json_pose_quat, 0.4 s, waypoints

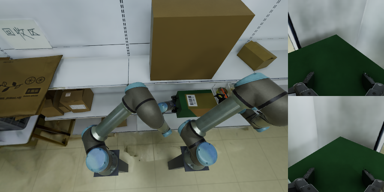R 468 -612 731, 53 51 -68, -79 -1 -62, 88. L 468 -287 728, 46 -63 -63, 81 0 59, 88. Camera -87 43 1757, 53 -2 -85, -5 -100 -1
{"right": {"position": [0.468, -0.612, 0.731], "rotation": [0.396, -0.709, 0.581, -0.046], "gripper": 0.088}, "left": {"position": [0.468, -0.287, 0.728], "rotation": [0.430, 0.706, 0.562, -0.016], "gripper": 0.088}}

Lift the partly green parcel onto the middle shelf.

{"right": {"position": [0.491, -0.623, 0.729], "rotation": [0.398, -0.708, 0.582, -0.043]}, "left": {"position": [0.491, -0.304, 0.729], "rotation": [0.432, 0.706, 0.560, -0.018]}}
